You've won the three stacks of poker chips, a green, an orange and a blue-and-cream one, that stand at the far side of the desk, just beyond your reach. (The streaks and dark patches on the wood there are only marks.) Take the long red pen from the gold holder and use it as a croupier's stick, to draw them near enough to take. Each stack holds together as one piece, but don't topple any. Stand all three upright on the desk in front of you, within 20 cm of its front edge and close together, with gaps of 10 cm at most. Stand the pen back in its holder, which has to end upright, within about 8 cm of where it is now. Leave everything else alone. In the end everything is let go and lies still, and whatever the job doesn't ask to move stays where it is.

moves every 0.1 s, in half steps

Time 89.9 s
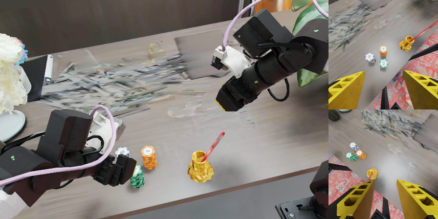C544 R525617377455580539566500575045 L460633349536572559585499448077

hold
hold
hold
hold
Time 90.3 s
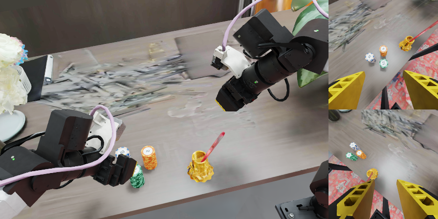C544 R525617377455580539566500575045 L460633349536572559585499448077

done
